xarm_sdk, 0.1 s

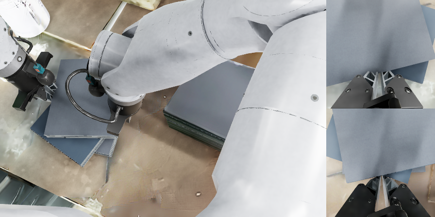R 334 27 21, 6 24 -97, 97 -23 0, 2. L 377 204 15, -6 -24 -97, -97 23 0, 3. Camera 19 -199 737, 42 18 -89, 8 -98 -16
right.set_servo_cartesian([334.2, 27.5, 20.8, 180.0, -14.5, 76.7])
right.set_gripper_position(23)
left.set_servo_cartesian([377.0, 203.9, 15.5, 179.9, -14.1, -103.5])
left.set_gripper_position(30)

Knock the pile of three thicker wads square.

right.set_servo_cartesian([335.1, 34.2, 22.7, 180.0, -15.0, 76.7])
right.set_gripper_position(434)
left.set_servo_cartesian([374.4, 193.7, 17.6, 180.3, -15.2, -104.1])
left.set_gripper_position(151)
